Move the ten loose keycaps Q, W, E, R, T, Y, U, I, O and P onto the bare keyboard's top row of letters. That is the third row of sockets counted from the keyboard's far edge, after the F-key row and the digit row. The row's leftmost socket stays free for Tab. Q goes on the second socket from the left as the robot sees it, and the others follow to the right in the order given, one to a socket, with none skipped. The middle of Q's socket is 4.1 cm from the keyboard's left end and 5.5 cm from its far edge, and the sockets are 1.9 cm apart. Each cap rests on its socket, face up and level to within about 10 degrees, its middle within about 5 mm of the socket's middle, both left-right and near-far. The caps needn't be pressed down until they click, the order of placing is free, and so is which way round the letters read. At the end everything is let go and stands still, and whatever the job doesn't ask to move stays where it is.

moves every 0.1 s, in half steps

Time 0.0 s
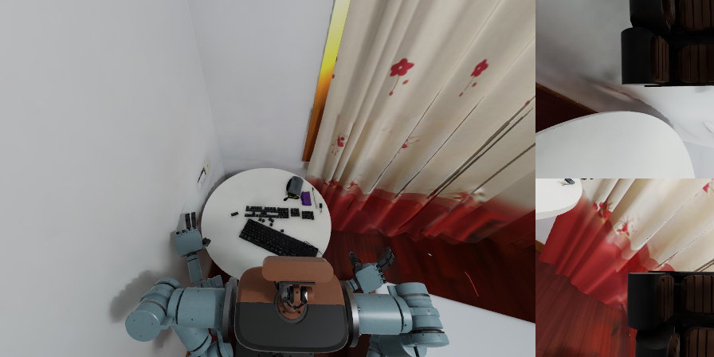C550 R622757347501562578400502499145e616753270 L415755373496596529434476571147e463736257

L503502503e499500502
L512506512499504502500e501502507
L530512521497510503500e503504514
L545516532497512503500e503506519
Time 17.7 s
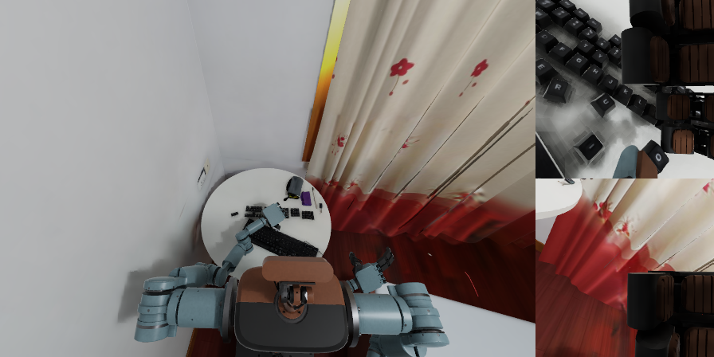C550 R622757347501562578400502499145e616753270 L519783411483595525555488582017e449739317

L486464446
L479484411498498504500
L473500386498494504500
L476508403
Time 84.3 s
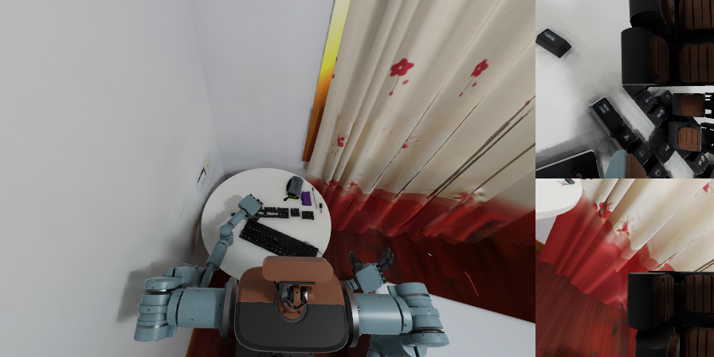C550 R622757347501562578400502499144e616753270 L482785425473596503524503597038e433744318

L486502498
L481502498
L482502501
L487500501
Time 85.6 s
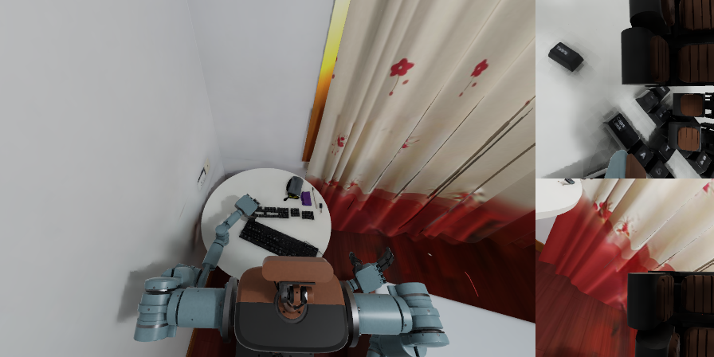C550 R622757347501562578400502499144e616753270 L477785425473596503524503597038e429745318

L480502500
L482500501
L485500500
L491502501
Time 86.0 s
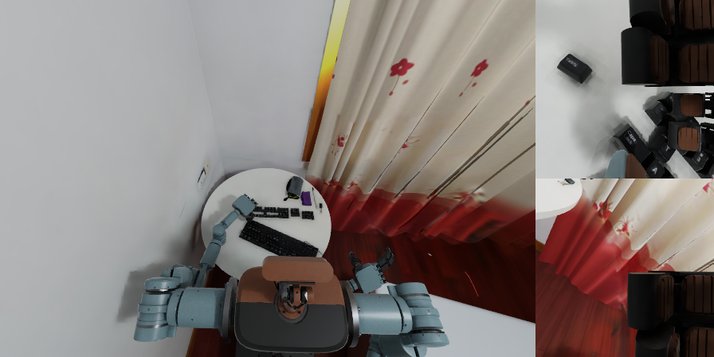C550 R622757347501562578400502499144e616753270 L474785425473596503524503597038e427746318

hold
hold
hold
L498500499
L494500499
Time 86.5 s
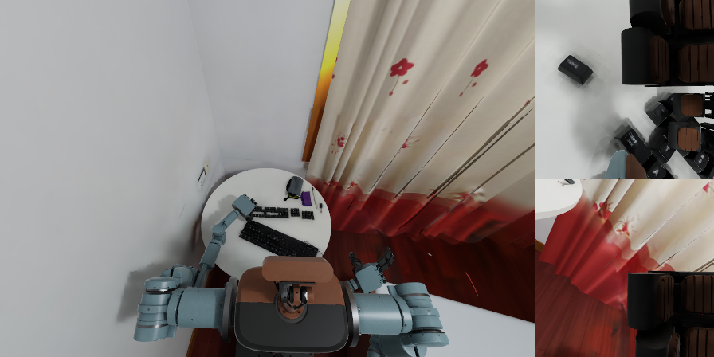C550 R622757347501562578400502499144e616753270 L473785425473596503524503597038e426746318

L485500500
L478502501
L464502502
L456500501
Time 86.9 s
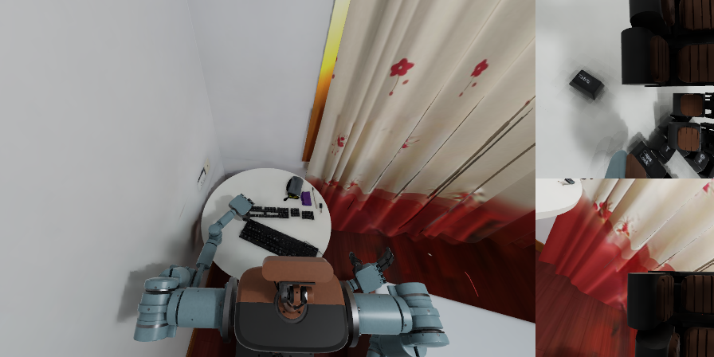C550 R622757347501562578400502499144e616753270 L468785425473596503524503597038e423746318

L452500501
L454502502
L464502504
L474500504
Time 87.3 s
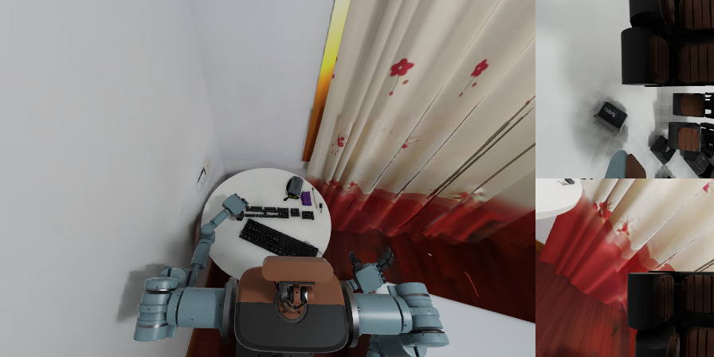C550 R622757347501562578400502499144e616753270 L459786426473596503524503597038e418746318

L488490502
L498480499
L510474502511492500506
L516472504520484500506
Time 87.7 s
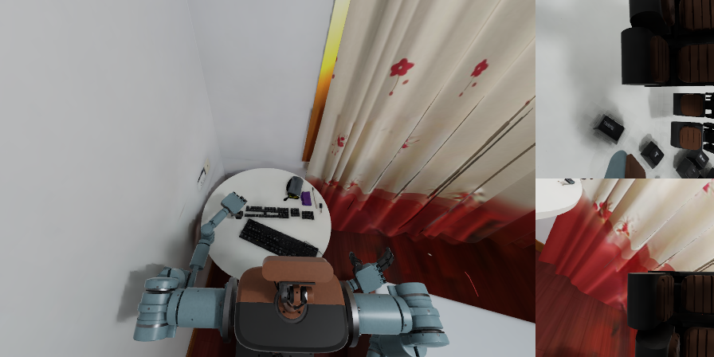C550 R622757347501562578400502499144e616753270 L458782427471595507521500598040e417747317

L523488501519482497500
L523500501517482496500
L520512498508490492500
L510520496
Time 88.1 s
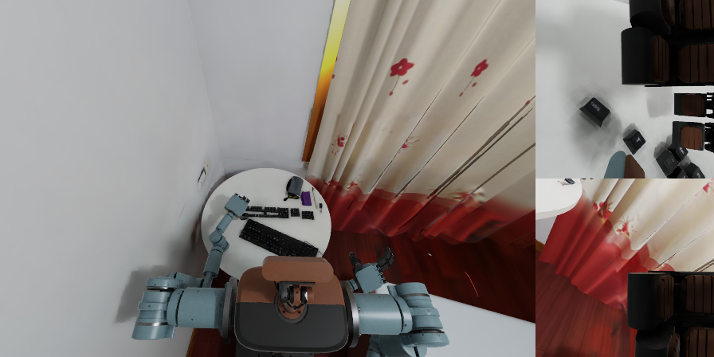C550 R622757347501562578400502499144e616753270 L463782427471595515511488599042e434749309

L501512498
hold
hold
hold
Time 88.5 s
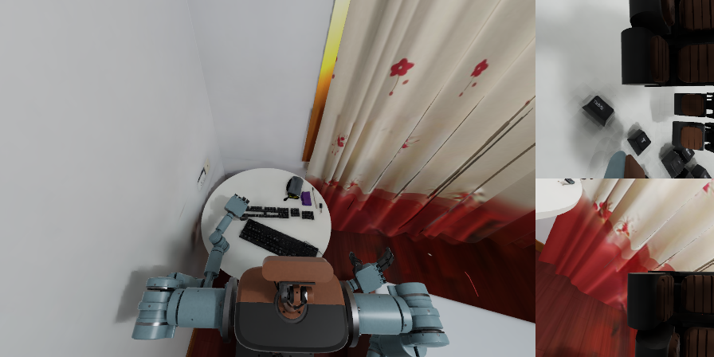C550 R622757347501562578400502499144e616753270 L462783427472595515511488599042e435749309

L493502506500498500485
L489506511500494500485
L492510509
L495512507500496500500
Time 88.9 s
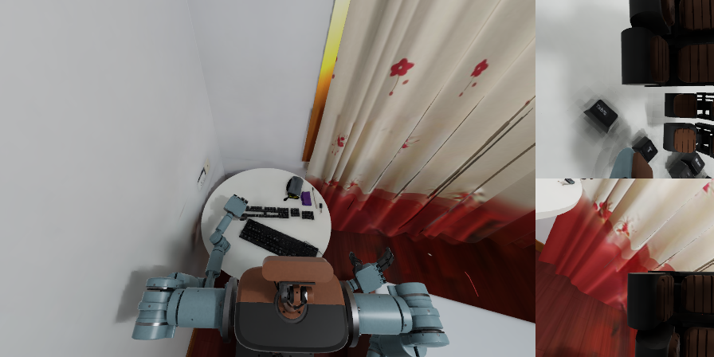C550 R622757347501562578400502499144e616753270 L460785428471595514508488599027e437748310

L497518503
L502522501
L503518499
L501508498
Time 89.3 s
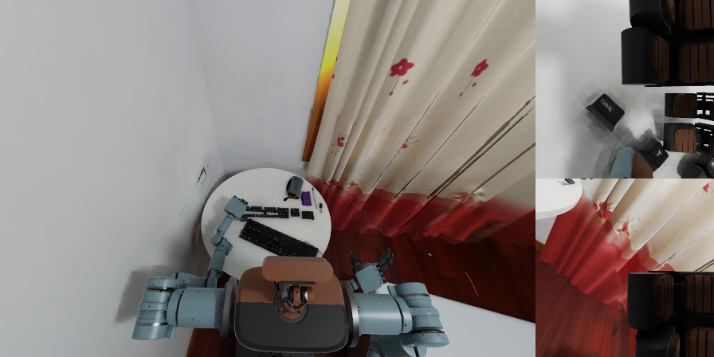C550 R622757347501562578400502499144e616753270 L460789428471595513507488599027e440747311

L499504502501500498487
L500502504500500500487
hold
hold
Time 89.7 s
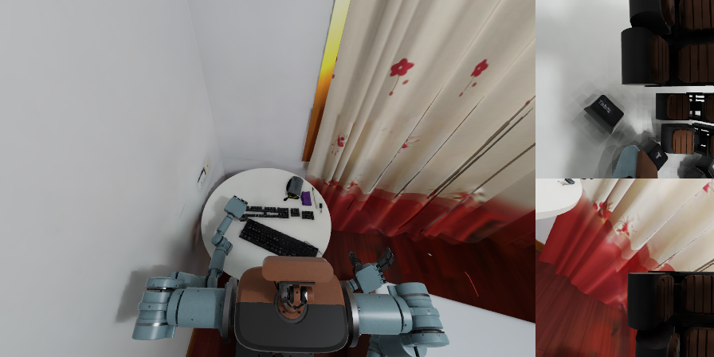C550 R622757347501562578400502499144e616753270 L460789429471595514507488599016e440747312

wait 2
L500480500
L500460500
L508456492500504500500
L517458481500508500500
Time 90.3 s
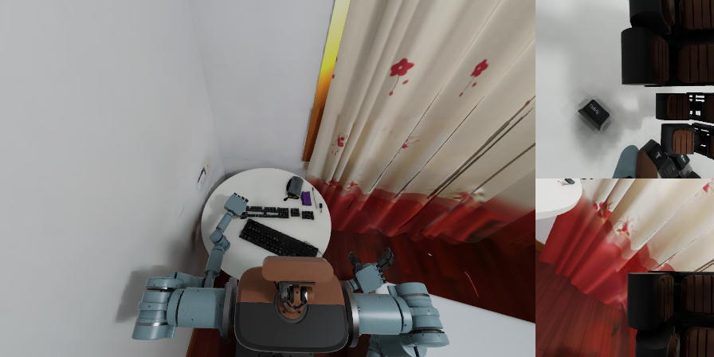C550 R622757347501562578400502499144e616753270 L462781428473595513508488599016e435749310

L534478462500516504500
L551498446500520504500
L566502432499524502500
L577502422497528501500
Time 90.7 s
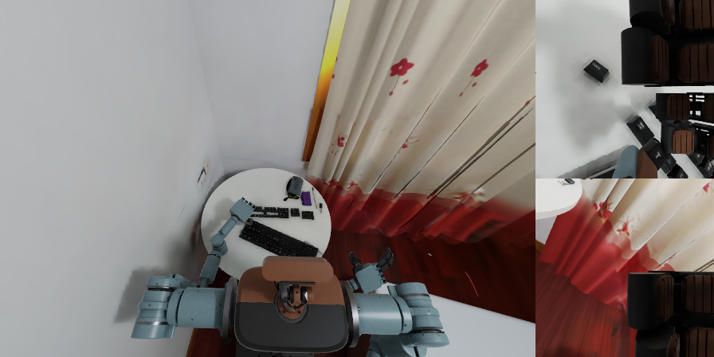C550 R622757347501562578400502499144e616753270 L475779415475595517524490596016e428751304

L578502420499530502500
L578502420499530502500
L569502430499526502500
L562502437499522502500e503504482
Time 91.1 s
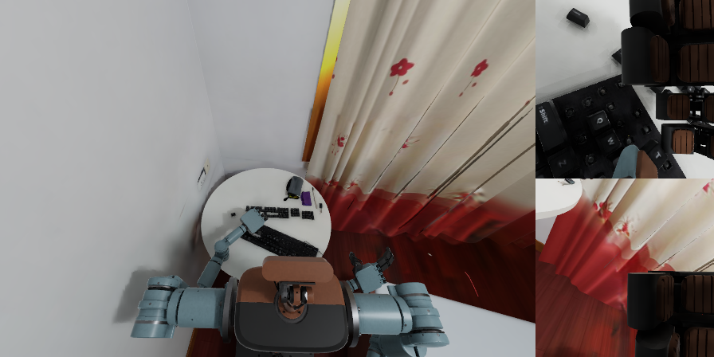C550 R622757347501562578400502499144e616753270 L491779399477595521544491589017e424753299

L540502456497514501500e508502486
L524502473498508499500
L511510489
L503518497
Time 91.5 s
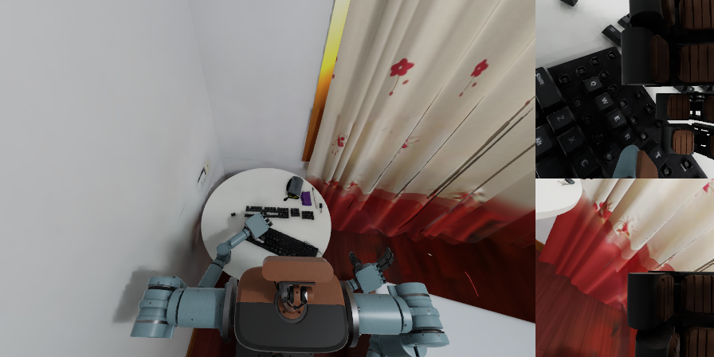C550 R622757347501562578400502499144e616753270 L496781394478595522549491586017e426753297

L501512498
hold
hold
hold
L500506500
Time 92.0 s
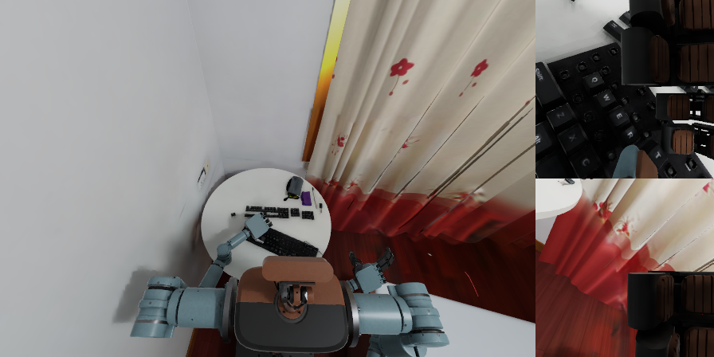C550 R622757347501562578400502499144e616753270 L496782394479595522549491587017e427753296

L500514500
L500516500
L503512499
L500506500
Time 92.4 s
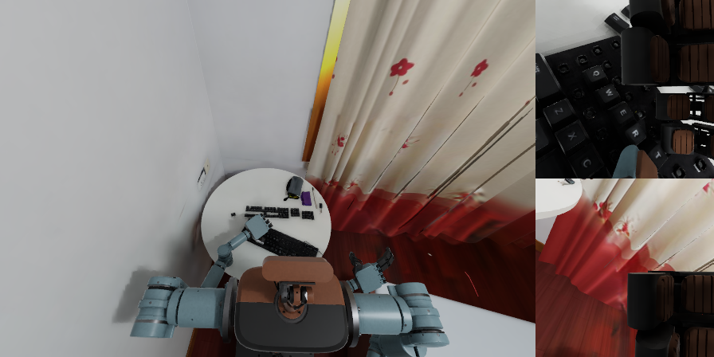C550 R622757347501562578400502499144e616753270 L496785394479595522549492587017e428753296

L500504500
L500504500500500500516
L500502500500500500516
L500500500500500500506
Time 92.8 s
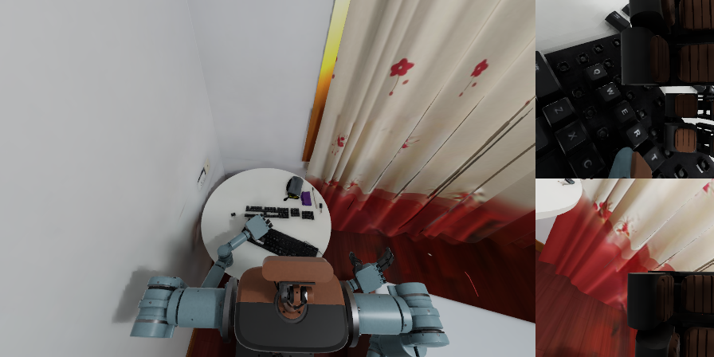C550 R622757347501562578400502499144e616753270 L496785394479595522549492587028e428753296

hold
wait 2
L500484500
L500466500
L501472518501496503508
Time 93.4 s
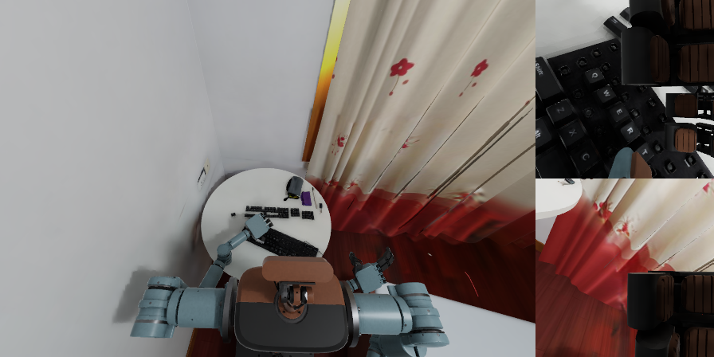C550 R622757347501562578400502499144e616753270 L496782394479596520549492587031e427753298

L503482538498492504508
L506492568494484504511
L508496593491476505508
L511498596490476502500
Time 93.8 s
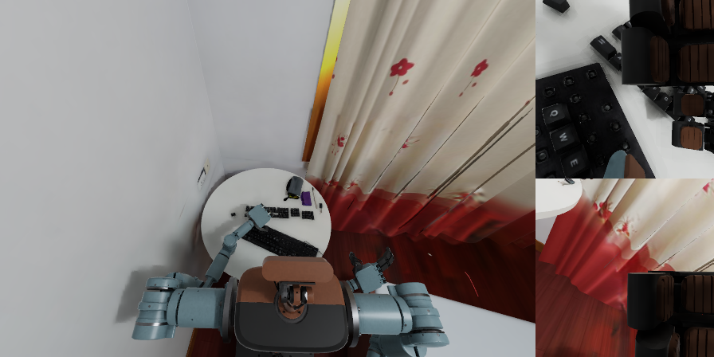C550 R622757347501562578400502499144e616753270 L497781406474596512538498592042e432750307

L511494601492476503500
L511498572491482501500
L508498547496488500500
L503508523498494499500
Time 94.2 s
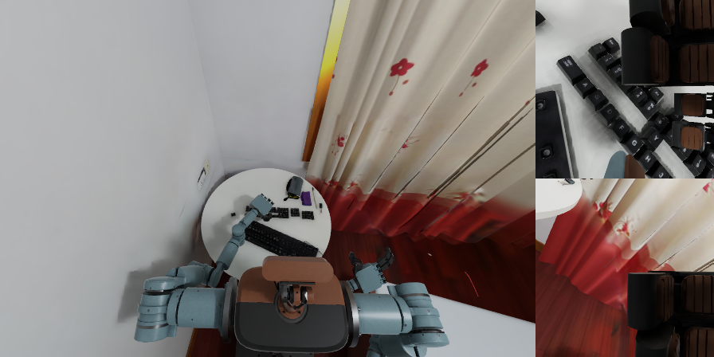C550 R622757347501562578400502499144e616753270 L499782424471595504525503597042e444741319

L505516504
L503512499
L503502499
hold
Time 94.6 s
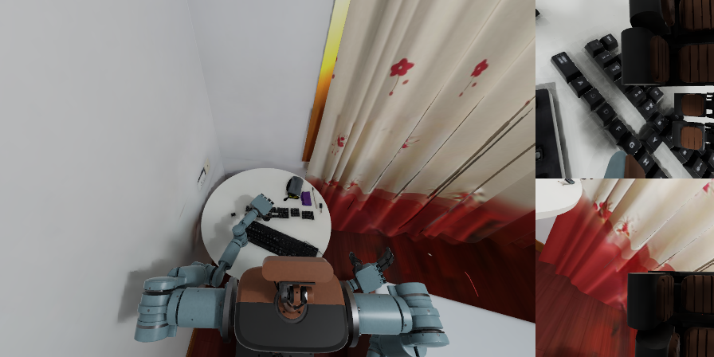C550 R622757347501562578400502499144e616753270 L499783424471596504524503597042e446740319

hold
L493502497500500500496
L485504494
L484506496
L488508497
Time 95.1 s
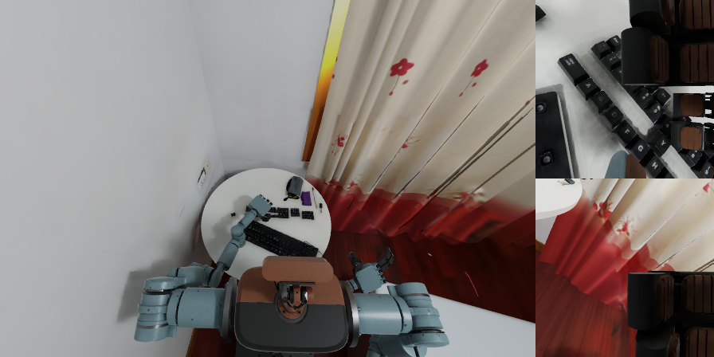C550 R622757347501562578400502499144e616753270 L497784423472596504524503597040e445741318

L496510498
L498514499
L503510499
L502506501
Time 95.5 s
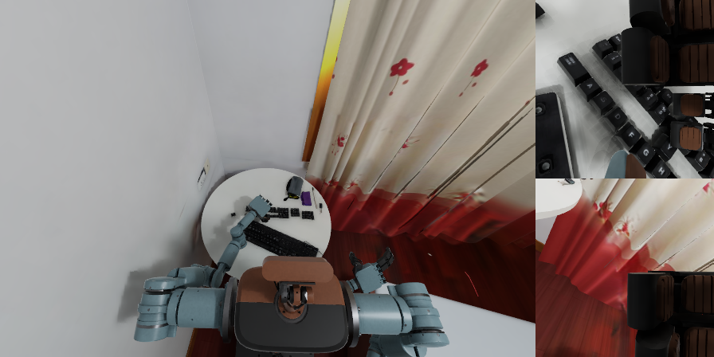C550 R622757347501562578400502499144e616753270 L496785423471596505524503597039e446741318

hold
hold
hold
hold
L495500502
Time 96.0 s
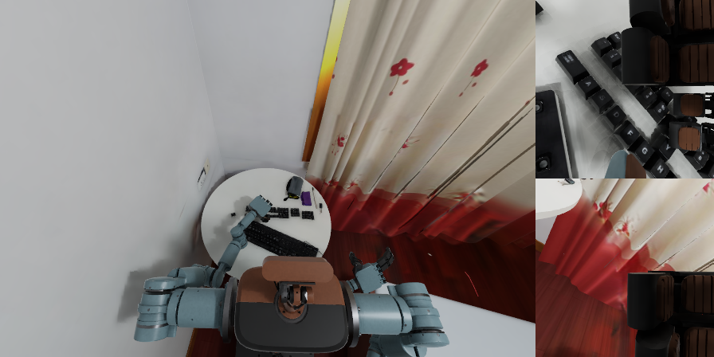C550 R622757347501562578400502499144e616753270 L497785423472596504524503597039e446740318

L489500506
L482502506
L482500501
L482500501
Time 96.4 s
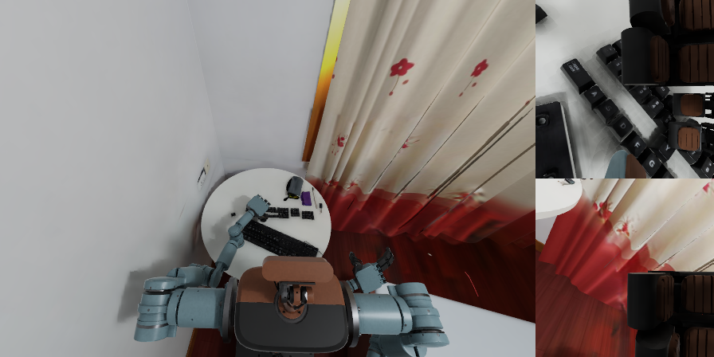C550 R622757347501562578400502499144e616753270 L493785424473596504524503597039e444741318

L482502501
L490502502
L497500501
hold
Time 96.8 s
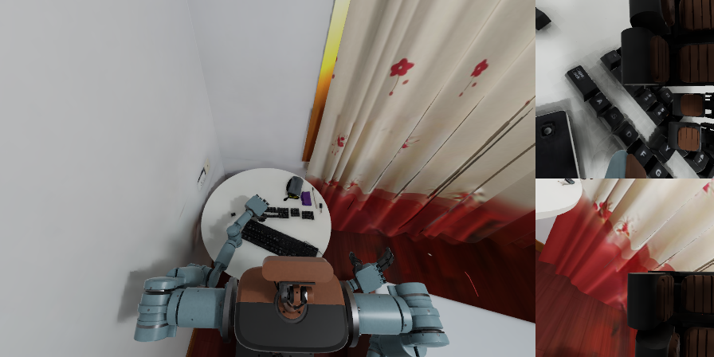C550 R622757347501562578400502499144e616753270 L492785424472596504524503597038e442742318

hold
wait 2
L496500500
L490500502
L486500503
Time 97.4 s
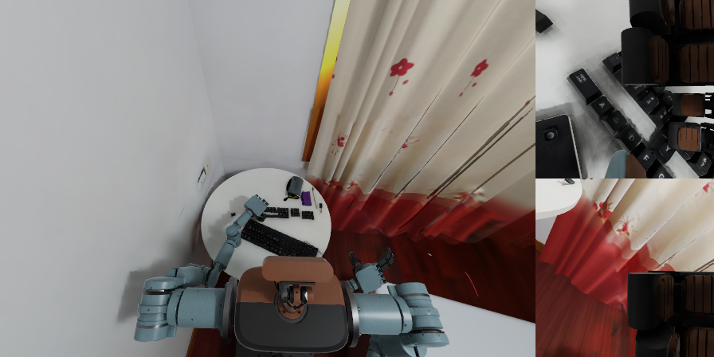C550 R622757347501562578400502499144e616753270 L490785424473596504524503597038e441742318

L483500504
L481502503
L484502502
L491500501
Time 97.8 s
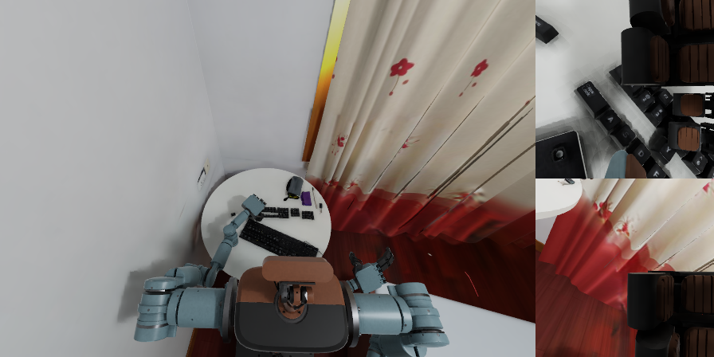C550 R622757347501562578400502499144e616753270 L487785425472596504524503597038e438743319

hold
hold
hold
L494500498
L490500498
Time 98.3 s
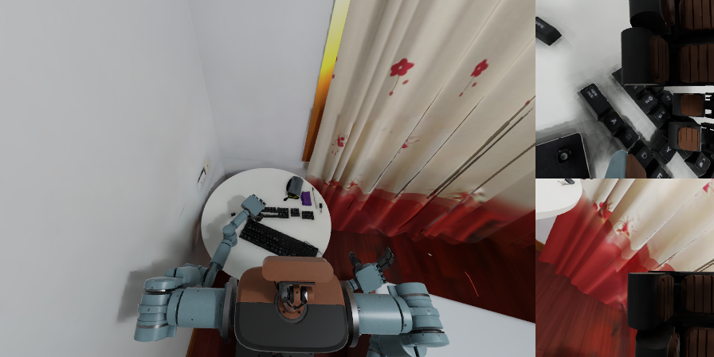C550 R622757347501562578400502499144e616753270 L486785425472596504524503597038e437743318

L485500500
L481500503
L483502504
L485502500
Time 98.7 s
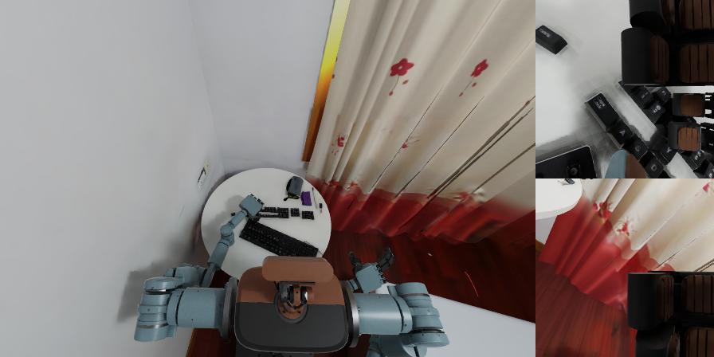C550 R622757347501562578400502499144e616753270 L483785425473596504525503597038e435744319

L491500501
hold
hold
hold
L496500498
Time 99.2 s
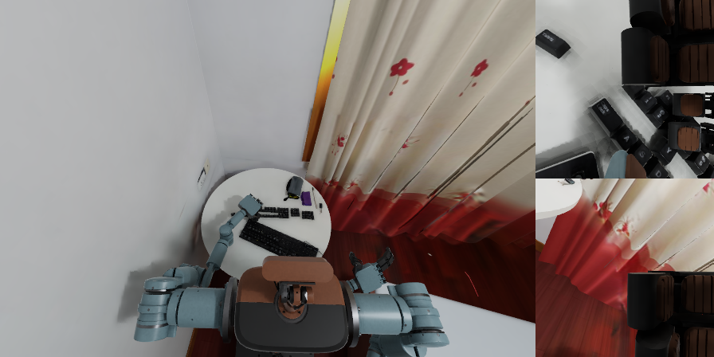C550 R622757347501562578400502499144e616753270 L482785425472596504524503597038e434744318

L492500499
L485500500
L480500500
L482500501
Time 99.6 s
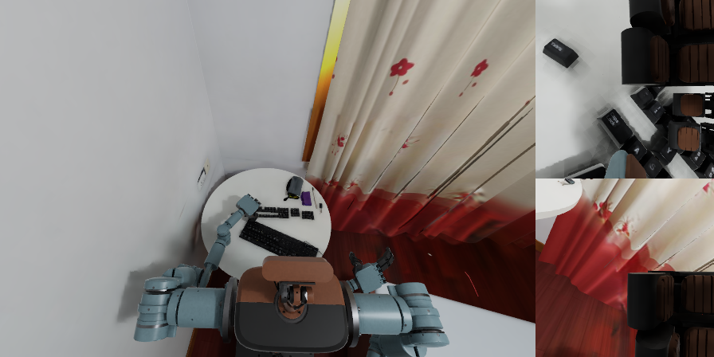C550 R622757347501562578400502499144e616753270 L479785425472596504524503597038e431745318

L487500501
L493500501
L498502499
hold
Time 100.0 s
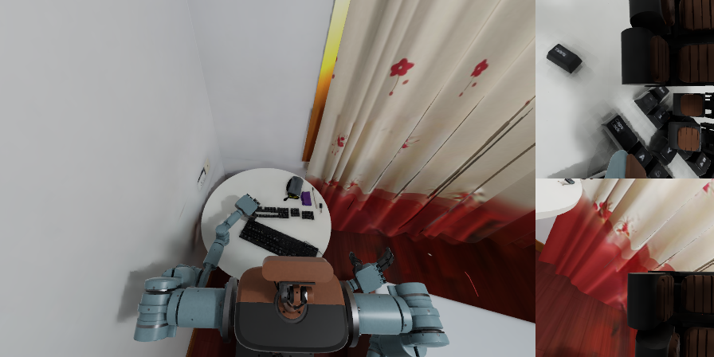C550 R622757347501562578400502499144e616753270 L478786425472596504524503597038e430745318

hold
L496500498
L492500499
L485500500
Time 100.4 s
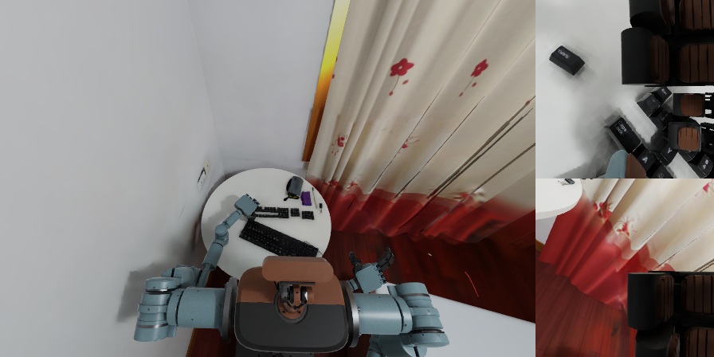C550 R622757347501562578400502499144e616753270 L476785425472596504524503597038e429745318

L480500500
L482502501
L485500500
L494500499
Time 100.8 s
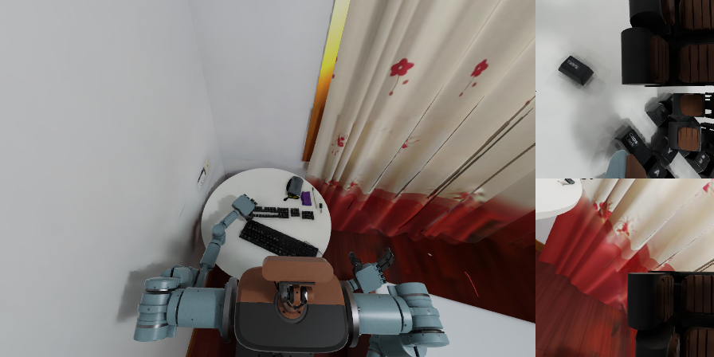C550 R622757347501562578400502499144e616753270 L473785425472596504524503597038e427746318

hold
hold
hold
hold
L496500500
